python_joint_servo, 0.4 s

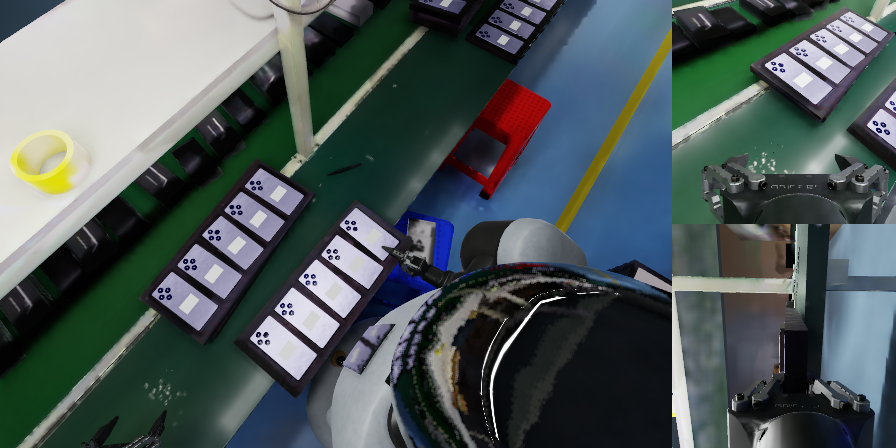R joints 56 -74 -148 88 97 -6 -61, 190 -289 13, 99 13 3, 3 -1 -100, 21. L joints 49 19 25 -110 -74 7 34, 369 348 146, 39 -54 -74, -71 -69 14, 102. Camera 100 51 971, 24 -31 -92, -79 -61 0
right.servo_j([0.984, -1.283, -2.576, 1.531, 1.696, -0.109, -1.069])
right.gripper.move(0.021)
left.servo_j([0.859, 0.328, 0.442, -1.916, -1.285, 0.115, 0.597])
left.gripper.move(0.102)

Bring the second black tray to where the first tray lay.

right.servo_j([0.980, -1.360, -2.665, 1.590, 1.610, -0.025, -1.041])
right.gripper.move(0.008)
